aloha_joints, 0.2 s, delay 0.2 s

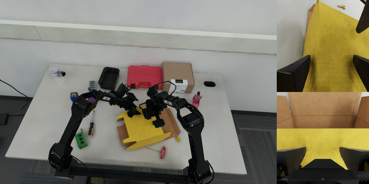R joints 31 127 80 -43 -11 -82, 321 -106 142, -9 16 -98, -92 -39 2, 72. L joints -29 144 83 -1 45 15, 378 -10 119, -3 -79 -62, -82 -33 47, 61. Camera -138 -41 1136, 55 3 -84, 9 -100 2
[-0.499, 2.514, 1.446, -0.013, 0.781, 0.269, 0.76, 0.543, 2.223, 1.402, -0.744, -0.190, -1.432, 0.90]

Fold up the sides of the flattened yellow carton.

[-0.502, 2.523, 1.450, -0.028, 0.776, 0.271, 0.75, 0.543, 2.241, 1.396, -0.718, -0.192, -1.431, 0.88]
